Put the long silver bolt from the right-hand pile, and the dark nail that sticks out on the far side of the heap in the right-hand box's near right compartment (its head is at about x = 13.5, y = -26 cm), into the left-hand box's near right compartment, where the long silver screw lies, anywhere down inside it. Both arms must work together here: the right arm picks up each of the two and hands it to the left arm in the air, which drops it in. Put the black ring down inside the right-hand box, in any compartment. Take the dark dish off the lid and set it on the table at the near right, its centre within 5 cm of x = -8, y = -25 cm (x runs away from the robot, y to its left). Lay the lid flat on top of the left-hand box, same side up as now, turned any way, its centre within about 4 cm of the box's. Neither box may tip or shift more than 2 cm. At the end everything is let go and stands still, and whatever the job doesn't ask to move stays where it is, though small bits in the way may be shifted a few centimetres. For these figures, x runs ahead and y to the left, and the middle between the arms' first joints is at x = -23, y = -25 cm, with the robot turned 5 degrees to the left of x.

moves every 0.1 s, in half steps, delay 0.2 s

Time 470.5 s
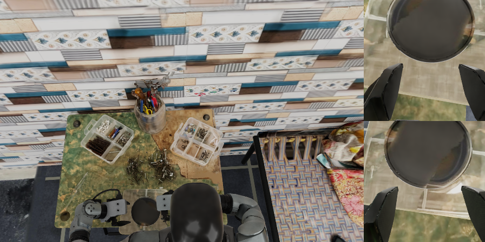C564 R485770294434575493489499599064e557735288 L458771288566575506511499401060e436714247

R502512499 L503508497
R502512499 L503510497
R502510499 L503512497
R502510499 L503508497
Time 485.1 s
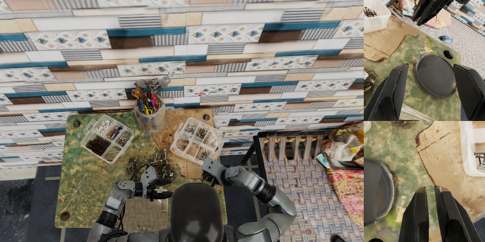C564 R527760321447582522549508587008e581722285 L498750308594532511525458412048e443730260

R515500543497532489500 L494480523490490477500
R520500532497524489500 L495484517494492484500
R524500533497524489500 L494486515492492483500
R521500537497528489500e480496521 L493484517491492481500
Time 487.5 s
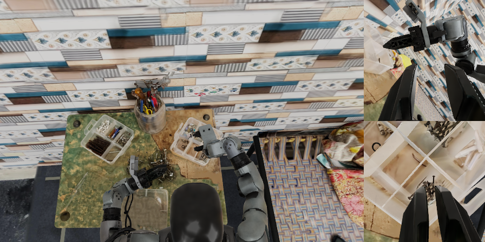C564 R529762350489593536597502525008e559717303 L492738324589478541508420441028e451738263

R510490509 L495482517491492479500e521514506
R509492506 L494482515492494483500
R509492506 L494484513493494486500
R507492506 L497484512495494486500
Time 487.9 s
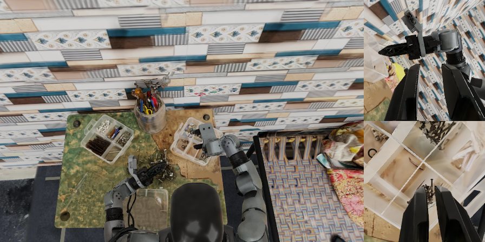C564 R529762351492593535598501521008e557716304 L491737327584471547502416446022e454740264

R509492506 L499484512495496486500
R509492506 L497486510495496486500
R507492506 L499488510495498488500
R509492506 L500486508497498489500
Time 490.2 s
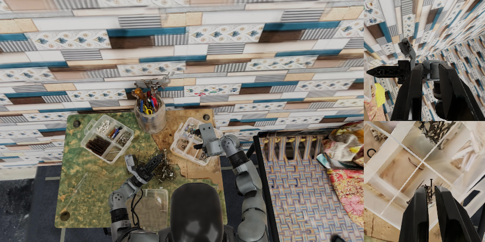C564 R529762351492593535598501521008e557716304 L488732334568460561487411457016e459743264

R507490506 L504496499
R507492506 L502496499
R505492505 L502496499
R507492506 L502496499
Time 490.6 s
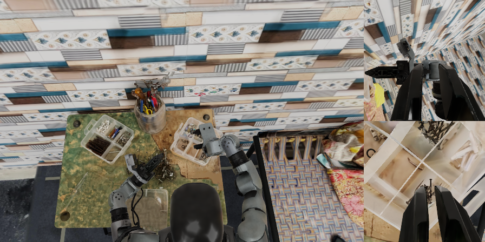C564 R530762351492593535598500521008e557716304 L488732334568459561486411456016e459743264

R507492506 L502498499
R505492505 L502498499
R507492506 L502498499
R505492505 L502498499
R505492505
R507492506
R505492505
R505492505
R505492505
R505492505
R505492505
R505492505
R507494504
R508500502
R508504502
R506504502
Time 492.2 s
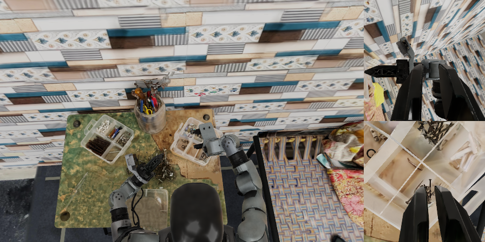C564 R530761351492593536598500521008e557716304 L488732334569459560486411456016e459743264

R506506500
R507508498
R507510498501502498500
R508506500
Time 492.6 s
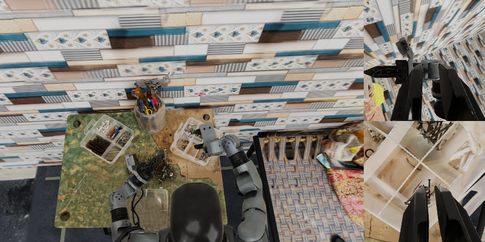C564 R530762351492593536598500521008e558716304 L488732334569459560486411456016e459743264

R508506502
R504508501
R506510502
R504512499
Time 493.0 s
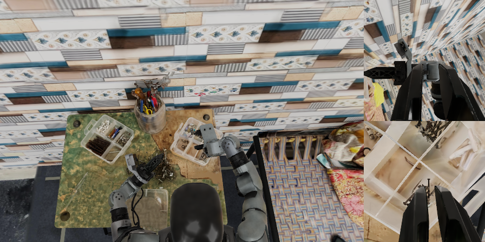C564 R530763351493593536598500520008e558717303 L488732334569459560486411456016e459743264

R504510499
R506510500
R504512499
R504512499
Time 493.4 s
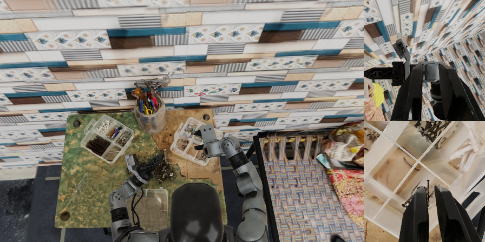C564 R531764351493593536598499520008e558717303 L488732334569459560486411456016e459743264

R504514499
R502512499
R502512499
R503512497
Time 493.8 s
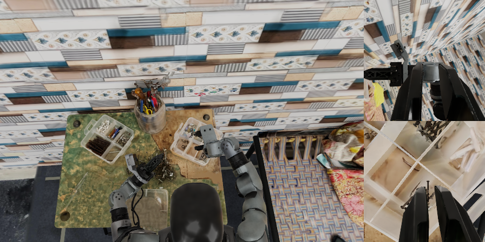C564 R531766351493593537598499520008e558717303 L488732334569459560486411456016e459743264

R503514497
R503514497
R502510499
R502512499
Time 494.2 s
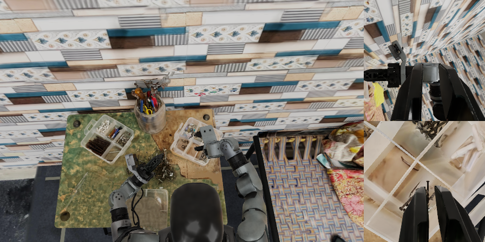C564 R531767351493593536598499520008e558718303 L488732334569459560486411456016e459743264

R501512498
R502514499
R502514499
R503512497
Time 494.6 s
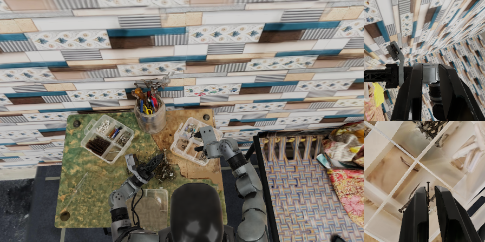C564 R531768351493593537598499520008e558718303 L488732334569459560486411456016e459743264

R503512497
R503512497
R501512498
R502514499
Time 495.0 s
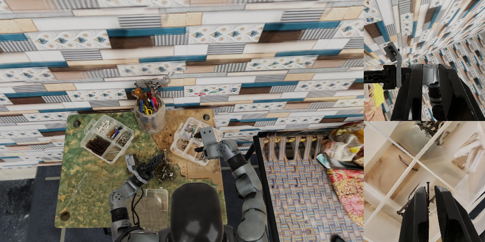C564 R531770351493593536598499520008e558718302 L488732334569459560486411456016e459743264

R502512499
R502512499
R503512497
R505514497
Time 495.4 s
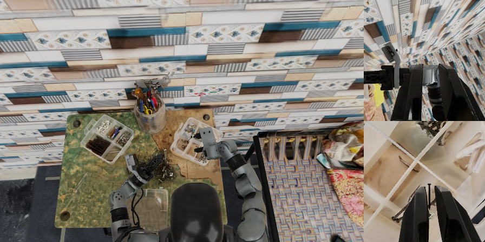C564 R531771351493593537598500520008e557719302 L488732334569459560486411456016e459743264

R505514497
R505514497
R505516495
R505516495
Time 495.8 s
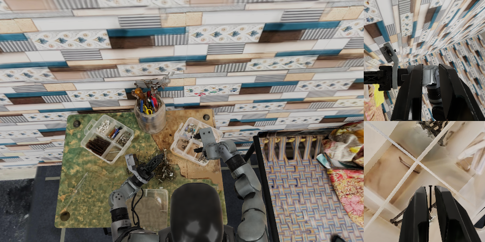C564 R530772351492593537598500520008e557719302 L488732334569459560486411456016e459743264

R505516495
R505516495
R505516495
R500500500500500500500
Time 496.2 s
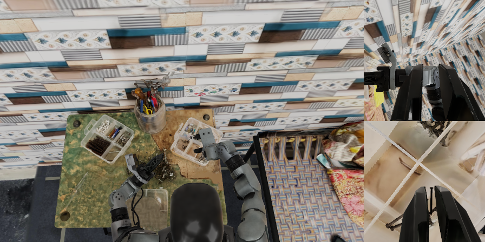C564 R530774351492593537598500520008e557719302 L488732334569459560486411456016e459743264

R500500500
hold
hold
R502502499500500500492
R502502499500500500492
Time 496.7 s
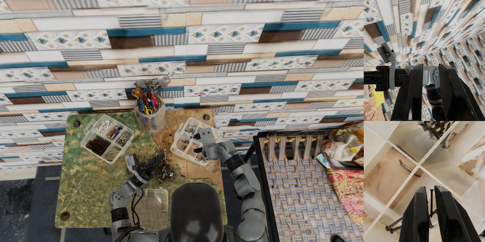C564 R530774352492592538598500520008e557719302 L488732334569459560486411456016e459743264

hold
hold
hold
hold
hold
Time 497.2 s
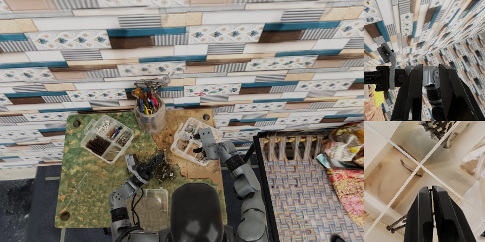C564 R530774352491592538598501520003e557719302 L488732334569459560486411456016e459743264

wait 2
R502474499
R503448497
R495428495
R488420497
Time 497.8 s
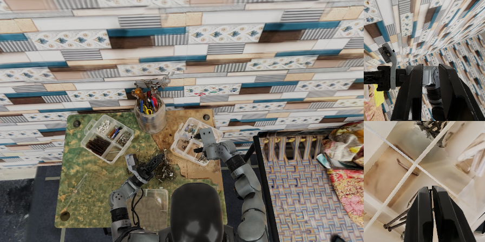C564 R532771351494593537598499519003e557719302 L488732334569459560486411456016e459743264

R474422497502496517498
R462426496504492530498
R452438495506490541498
R448450494505490545498
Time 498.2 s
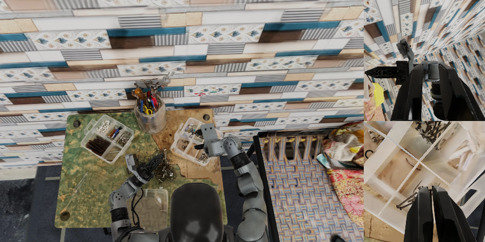C564 R530760351489592537598503520003e559717303 L488732334569459560486411456016e459743264

R446456494504490547498
R444456493506490547498
R446456494506490547498
R446454494505490549498
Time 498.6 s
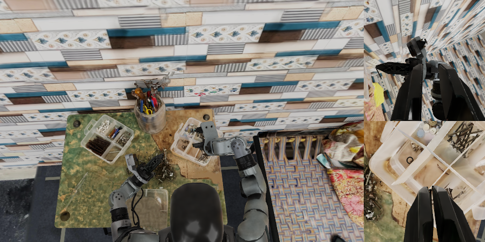C564 R522753349465586537593527525003e562718302 L488732334569459560486411456016e459743264

R449454497506492547498e497518489
R451454497506492547498e492520490
R452454495506492545498
R452456495506492545498
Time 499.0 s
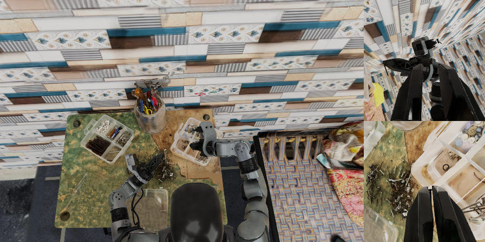C564 R513747348441572536581551531003e563721299 L488732334569459560486411456016e459743264

R448454494506492547498
R448454494506492547498
R448454492506490547498
R450454493506490547498
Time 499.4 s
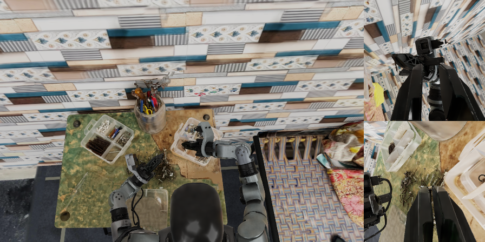C564 R505741346422553535563569535003e562725297 L488732334569459560486411456016e459743264

R450454493506490547498
R451458491506492547498
R451460491505492545498
R453460491505492545498
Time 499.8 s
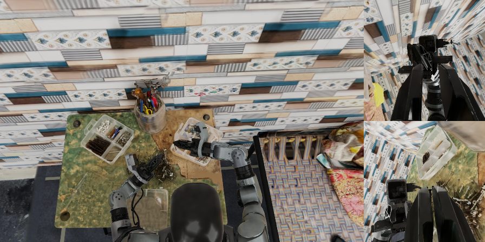C564 R497734345409528531539583541003e560727296 L488732334569459560486411456016e459743264

R468472496502494530498
R484486498502496515498
R492494498
R492494498
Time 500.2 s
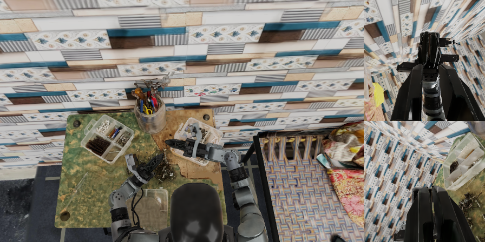C564 R490729344404507528519588543003e557729295 L488732334569459560486411456016e459743264

R494492498
R492492498
R493490496
R492490498
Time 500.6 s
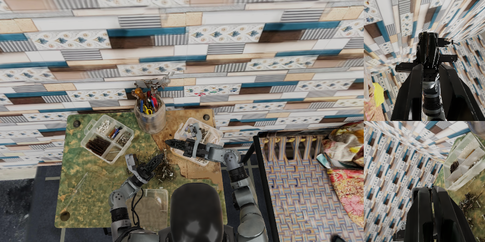C564 R490730344404507528519588543003e557729295 L488732334569459560486411456016e459743264

R493490496
R492490498
R492490498
R493490496
R493490496
R493490496
R493490496
R493490496
R493490496
R493490496
R492490498
R494492498
R498494499
hold
R498496499
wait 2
L507494506
L513490514
L516486517
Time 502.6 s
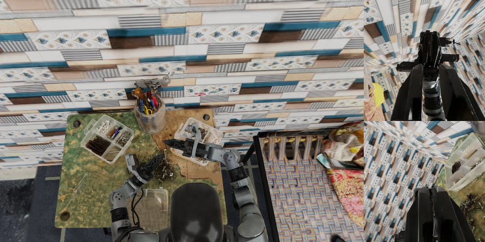C564 R490729344404506527518588544003e556729295 L488732334569459560486411456016e459743265

L515488514
L511492511
L509494506
L507494506
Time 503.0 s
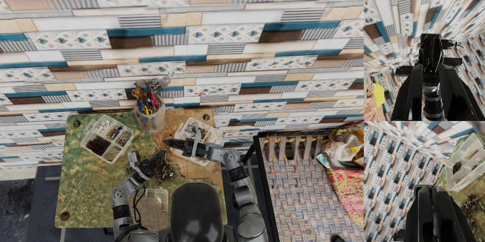C564 R489729344404505527517588544003e556729295 L490730336569460560487411456016e460743266

L509492506
L508492508
L509494506
L507494506
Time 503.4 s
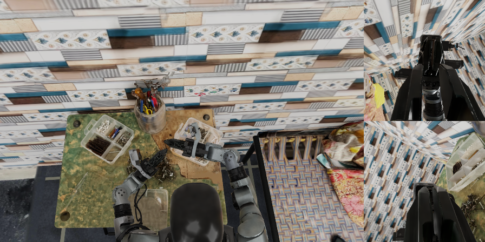C564 R489729344404505527517588544003e556729295 L492729337569460560487411456016e461743267

L505496503
L505496503
L503496503
L503496503
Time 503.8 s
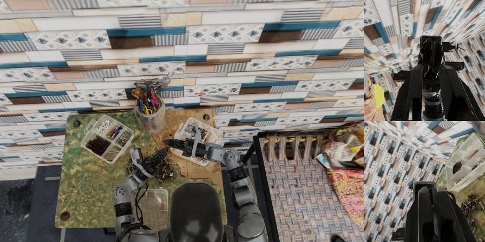C564 R489729344404505527517588544003e556729295 L492729338569460560487411456016e461743268

L502498501499500498485
L502498501499500498485
hold
hold
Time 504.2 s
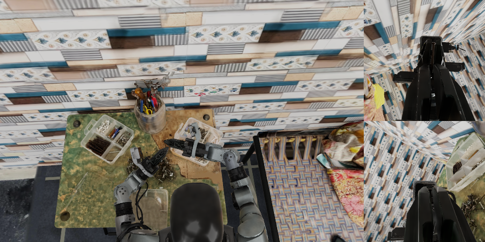C564 R489728344404505527517588544003e556729295 L493728339569460560487411456002e462743268

hold
hold
hold
hold
hold
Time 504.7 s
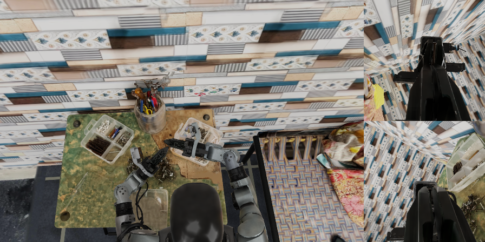C564 R489728344404505527517588544003e556729295 L493728339569460561487411457000e462743268

hold
R501502498500500500516
R501502498500500500516
R500502500500500500511
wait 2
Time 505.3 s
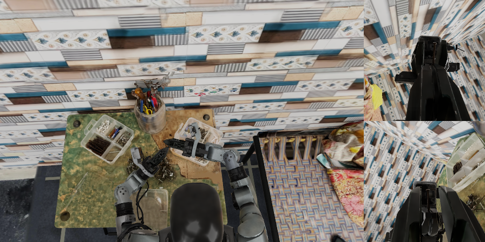C564 R489728344404505527517588544017e556729295 L493728338569459560485411456000e462743268

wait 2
R513500499501502498500 L494508492
R525500500499504496500 L490514483499500504500
R533498501 L486520475500500508500
R533494501501502498500 L486516474502500509500
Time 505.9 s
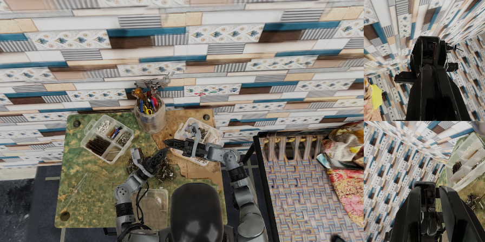C564 R490729344404506527518588544017e557729295 L493728338568459560485411456000e462743268

R522506502499506489500 L481514487500500515500
R510516501499512481500 L474514497498500522500
R503522503498514477500 L468514504497500528500
R502516501500510485500 L476512504499498520500
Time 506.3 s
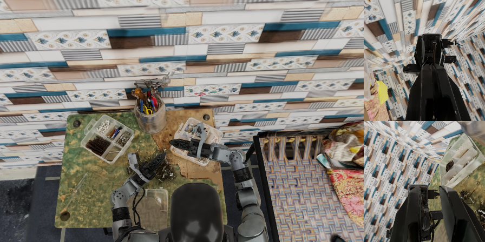C564 R495730344405512530524587542017e559729294 L490731334571464560491410457000e459743265

R499518502498510483500 L476512506497498520500
R499522504499514481500 L471514507498498524500
R495524503498514477500 L464514509496498530500
R499518502498510483500 L473512507497498520500
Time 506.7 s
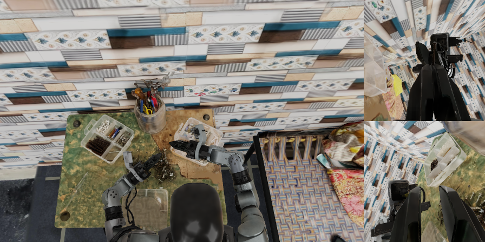C564 R495734345410523537538584539017e558731293 L486733335576475560503410458000e455740265

R498520501498510483492 L473510507497498520500
R498524501499512481492 L469512508498498524500
R495528503498514477495 L462514509499498529500
R499522504499512481500 L474512505497498520500
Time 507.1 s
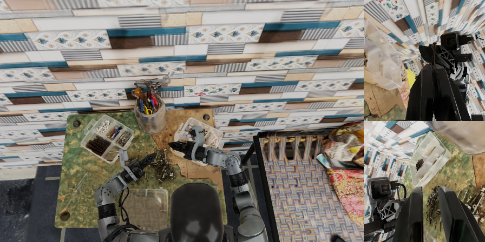C564 R494738345416534543550579535012e556732292 L482735336579487560516410459000e451737266

R499524504499512481500 L474512505497498520500
R499524504499514479500 L469512506498498524500
R497530503499514475500 L462514509496498530500
R499522502499510481500 L471510507496498522500
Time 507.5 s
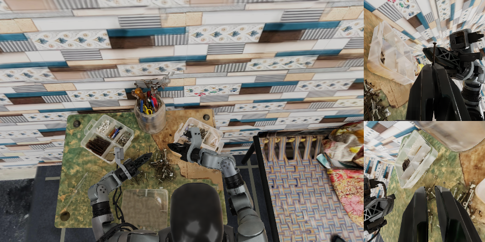C564 R493743346425546549563572529008e553733291 L477737337580500560530414460000e447733268

R501524502499512479500 L471510507497498520500
R497524503500514477500 L469512508498498524500
R495526505500514475500 L462514509499498529500
R499518504501510482500 L469510506498498522500
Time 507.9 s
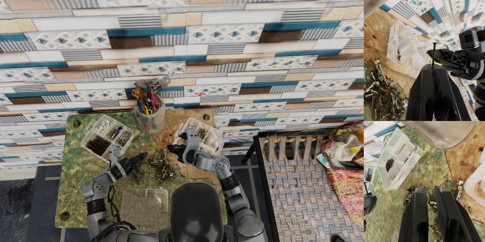C564 R493747346436555553574564523008e550733291 L473739338579512560542418461000e444729269

R501522504499510479500 L469510508498498522500
R499526504500512477500 L464510509498498524500
R495530503499514473500 L460512510499496529500
R499524504499512479500 L467510508499496520500
